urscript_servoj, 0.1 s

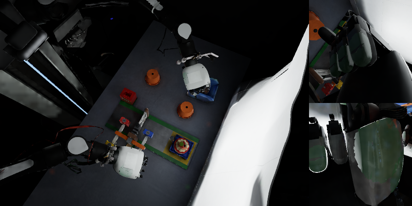R joints -15 -65 54 -78 -40 23, 472 -98 120, 0 47 -88, -100 -8 -4, 11, tips 34 90 70, 35 54 75, 22 75 8, 38 73 -4, 53 71 -16. L joints 15 -56 90 100 -33 -6, 550 290 142, -4 -4 -100, 67 -74 0, 30, tips 27 -101 79, 26 -45 81, 19 -74 16, 35 -73 4, 52 -73 -8. Camera 571 -108 850, -18 32 -93, 87 49 0
servoj([-0.2581, -1.1345, 0.9437, -1.3671, -0.6907, 0.3956]) # right
rq_move(225) # right
set_thumb([0.034, 0.090, 0.070]) # right
set_index([0.035, 0.054, 0.075]) # right
set_middle([0.022, 0.075, 0.008]) # right
set_ring([0.038, 0.073, -0.004]) # right
set_little([0.053, 0.071, -0.016]) # right
servoj([0.2671, -0.9839, 1.5770, 1.7392, -0.5711, -0.1043]) # left
rq_move(176) # left
set_thumb([0.027, -0.101, 0.079]) # left
set_index([0.026, -0.045, 0.081]) # left
set_middle([0.019, -0.074, 0.016]) # left
set_ring([0.035, -0.073, 0.004]) # left
set_little([0.052, -0.073, -0.008]) # left

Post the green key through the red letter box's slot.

servoj([-0.2440, -1.2027, 0.9224, -1.3592, -0.9179, 0.4487]) # right
rq_move(254) # right
rq_move(163) # left
set_index([0.026, -0.046, 0.081]) # left
